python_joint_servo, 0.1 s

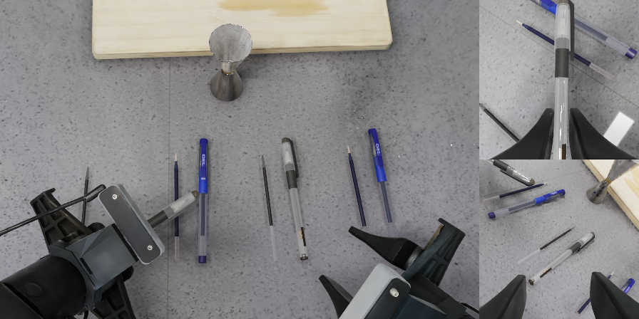R joints 28 54 -39 14 29 -45, 241 -133 126, 62 45 -64, 77 -53 36, 48. L joints -39 79 -49 2 34 18, 271 91 54, 43 -29 -85, -80 -56 -21, 10. Camera 154 5 718, 30 -6 -95, -2 -100 6
right.servo_j([0.480, 0.941, -0.678, 0.245, 0.509, -0.791])
right.gripper.move(0.048)
left.servo_j([-0.672, 1.378, -0.861, 0.040, 0.585, 0.323])
left.gripper.move(0.010)

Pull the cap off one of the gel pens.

right.servo_j([0.589, 1.152, -0.883, 0.239, 0.635, -0.918])
right.gripper.move(0.040)
left.servo_j([-0.619, 1.368, -0.883, -0.205, 0.581, 0.825])
left.gripper.move(0.000)
